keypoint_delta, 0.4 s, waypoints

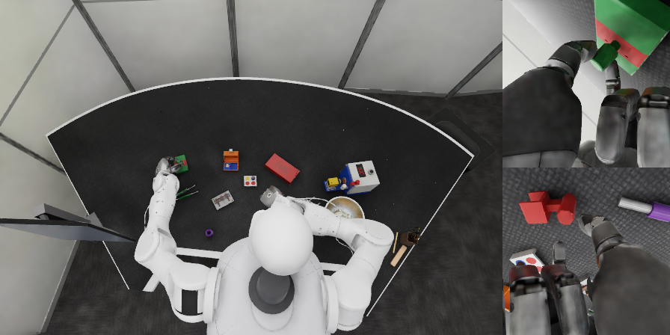R 90 1210 336, 20 97 14, 51 2 -86, 33, tips -53 -75 197, -50 -117 197, -28 -79 95, -8 -80 88, 11 -86 81. L -378 1252 575, 48 70 53, -86 26 43, 16, tips -46 86 188, -46 113 190, -26 85 90, -5 87 85, 13 92 75. Camera 1293, 0 92 40, 100 0 0

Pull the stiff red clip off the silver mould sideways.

R500500500498500504502500497t500500500i500500500m500500500 L501501500483505508514497493t500499500i500500500
